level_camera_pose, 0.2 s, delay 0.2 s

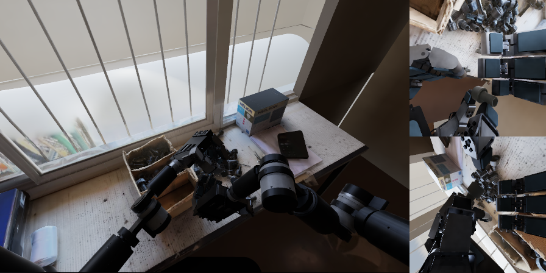R 76 617 386, 16 9 98, 92 -39 -11, 40, tips -113 -64 132, -108 -111 133, -81 -126 129, -61 -148 125. L 70 567 417, 62 70 -35, 15 33 93, 0, tips -116 73 124, -96 95 117, -54 88 105, -34 107 96. Base. Camera 779, 0 71 71, 100 0 0
R519654347516509598592461489040t500500500i500500500m500500500r500500500 L517642354562570465515533593000t500500500i500500500m500500500r500500500 B500500500

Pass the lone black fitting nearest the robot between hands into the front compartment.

R520655346516509598591461488039i500499500r500499500 L515640356560573466517530594000i500500501
